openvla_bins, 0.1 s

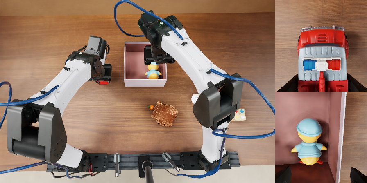R 88 -129 714, 10 16 98, 99 -4 -10, 70. L -156 -72 752, -1 6 100, 100 2 1, 49. Camera 780, 0 -30 -95

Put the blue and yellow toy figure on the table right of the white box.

125 126 129 127 129 128 191 128 128 128 128 128 128 19
